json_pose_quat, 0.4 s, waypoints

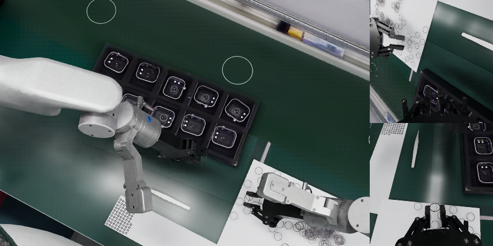R 317 -194 70, -13 69 -71, 98 19 0, 16. L 333 -44 107, 13 -61 -79, -37 71 -60, 11. Camera 171 -111 953, 25 13 -96, 46 -89 0
{"right": {"position": [0.317, -0.194, 0.070], "rotation": [0.293, -0.588, -0.713, -0.244], "gripper": 0.016}, "left": {"position": [0.333, -0.044, 0.107], "rotation": [0.001, 0.197, -0.924, 0.327], "gripper": 0.011}}

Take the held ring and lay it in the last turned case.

{"right": {"gripper": 0.012}, "left": {"position": [0.309, -0.145, 0.104], "rotation": [-0.035, 0.086, -0.920, 0.382], "gripper": 0.010}}
